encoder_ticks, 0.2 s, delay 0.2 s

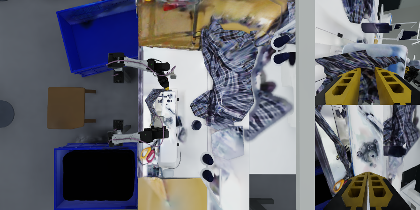R joints 6 91 105 -78 -8 -81, 348 -187 299, 42 19 -89, 91 -5 42, 0. L joints -3 90 54 -5 53 -55, 373 93 184, 40 -82 -40, 17 -36 92, 29. Camera 301 -64 2017, 0 2 -100, 100 0 0
2121,3082,3246,1160,1952,1121,0,2009,3070,2660,1992,2651,1422,29

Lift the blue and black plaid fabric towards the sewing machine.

2113,3074,3246,1142,1948,1109,0,2001,3061,2663,1987,2649,1420,29
